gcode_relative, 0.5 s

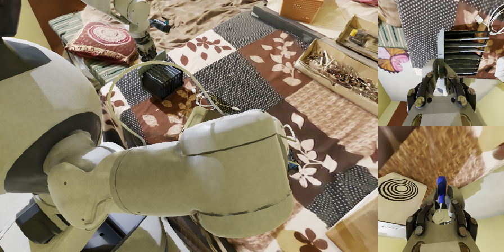R 324 -398 110, 9 -9 -99, -67 -74 0, 19. L 472 177 144, 20 0 -98, 0 -100 0, 10. Camera -41 -502 839, 44 41 -80, 68 -73 0

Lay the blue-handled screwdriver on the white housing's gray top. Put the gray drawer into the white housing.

T1 G91 G1 X4.8 Y11.6 Z52.2 A0.2 B-0.3 C12.9 S0.0
T2 G91 G1 X63.4 Y26.0 Z4.7 A-0.5 B-2.7 C-3.9 S0.0
